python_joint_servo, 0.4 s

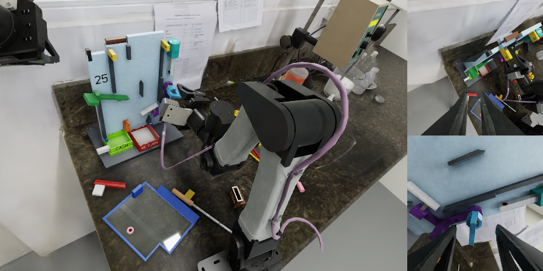R joints -5 106 25 81 -16 -71, 430 -217 172, 98 20 1, 6 -32 95, 54. L joints -19 98 113 -68 15 -9, 384 57 341, 46 -43 -78, -32 -90 30, 17. Camera -34 6 597, 54 -41 -74, -41 -89 20
right.servo_j([-0.079, 1.850, 0.443, 1.417, -0.284, -1.242])
right.gripper.move(0.054)
left.servo_j([-0.323, 1.709, 1.968, -1.192, 0.263, -0.161])
left.gripper.move(0.017)

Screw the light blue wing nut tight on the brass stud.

right.servo_j([-0.079, 1.844, 0.441, 1.397, -0.283, -1.236])
left.gripper.move(0.016)
